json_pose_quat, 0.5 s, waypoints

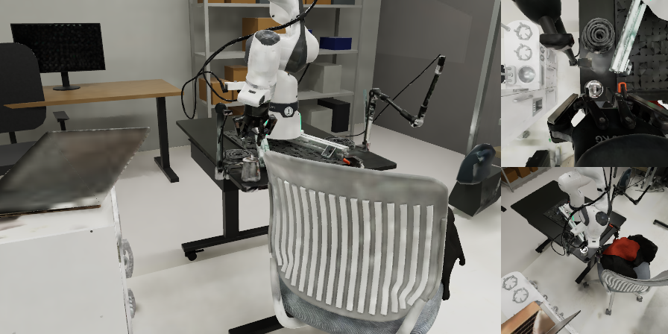R 233 289 257, 2 -30 -95, -100 -3 -1, 44. Camera 662 1463 639, -32 -88 -35, -94 34 0
{"arm": {"position": [0.233, 0.289, 0.257], "rotation": [0.103, 0.708, -0.690, 0.111], "gripper": 0.044}}

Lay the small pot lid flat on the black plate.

{"arm": {"position": [0.233, 0.289, 0.218], "rotation": [0.110, 0.701, -0.696, 0.110]}}
